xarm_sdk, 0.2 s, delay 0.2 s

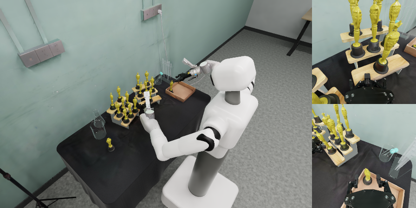R 544 -380 170, 74 40 -53, 48 -88 0, 52. L 627 -50 71, 71 -60 -37, -64 -77 -1, 0. Camera -118 752 1115, 45 -57 -69, -78 -62 0
right.set_servo_cartesian([544.3, -380.5, 169.9, 179.6, -57.8, 28.9])
right.set_gripper_position(629)
left.set_servo_cartesian([626.6, -49.8, 70.5, -179.2, -68.3, -40.7])
left.set_gripper_position(0)

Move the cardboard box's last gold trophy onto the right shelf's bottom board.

right.set_servo_cartesian([547.9, -381.7, 166.5, 180.2, -58.2, 28.5])
right.set_gripper_position(631)
